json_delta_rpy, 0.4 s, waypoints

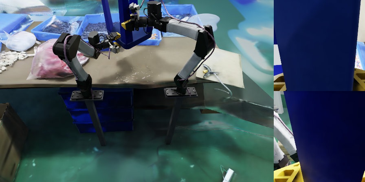R 193 45 1102, 12 99 -7, 99 -12 8, 36. L 283 79 949, 39 -92 7, 9 -4 -100, 47. Camera -757 -6 1520, 69 -1 -72, -3 -100 -1

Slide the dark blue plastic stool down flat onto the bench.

{"right": {"position": {"x": -0.5, "y": 1.0, "z": 13.6}, "rotation": {"roll": 2.1, "pitch": -1.4, "yaw": 0.0}, "grip": 0.00}, "left": {"position": {"x": -1.7, "y": 2.4, "z": 17.7}, "rotation": {"roll": -1.9, "pitch": -5.8, "yaw": 0.7}, "grip": 0.00}}
